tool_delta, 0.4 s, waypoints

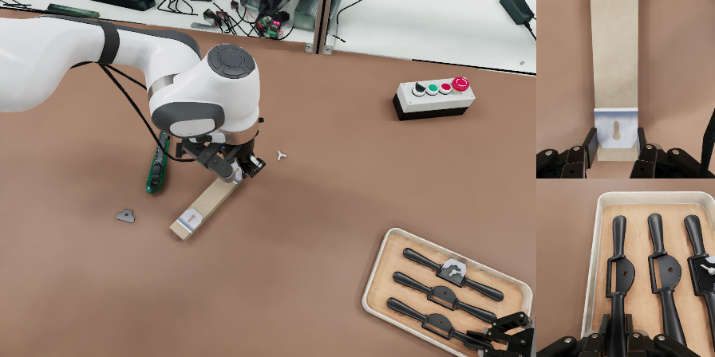R 386 749 40, -51 82 25, 44 0 90, 19. L -72 745 412, -5 100 3, -78 -6 63, 44. Camera 771, 0 89 46, 100 0 0

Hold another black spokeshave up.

R509500487500500500481 L500500500500500500461
